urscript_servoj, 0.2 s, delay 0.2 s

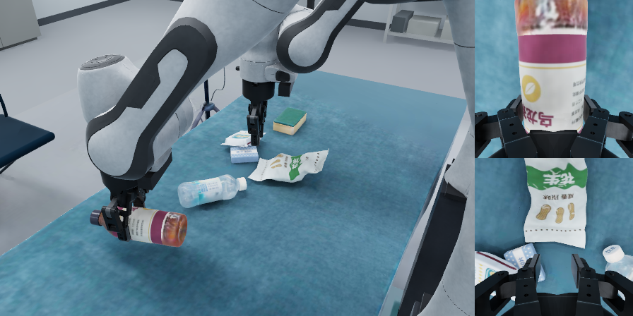R joints 19 15 4 -128 -1 143 144, 506 -37 112, 0 1 -100, -26 97 1, 36. L joints 10 26 -2 -118 1 144 126, 592 331 77, 1 0 -100, -27 96 0, 61. Camera 123 743 621, 41 -72 -55, -87 -49 0
servoj([0.3297, 0.2656, 0.0707, -2.2260, -0.0234, 2.4911, 2.5052]) # right
rq_move(147) # right
servoj([0.1784, 0.4471, -0.0418, -2.0540, 0.0258, 2.5088, 2.2045]) # left
rq_move(73) # left

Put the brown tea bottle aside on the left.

servoj([0.1839, 0.4450, -0.0451, -2.0601, 0.0269, 2.5080, 2.2038]) # left
rq_move(193) # left
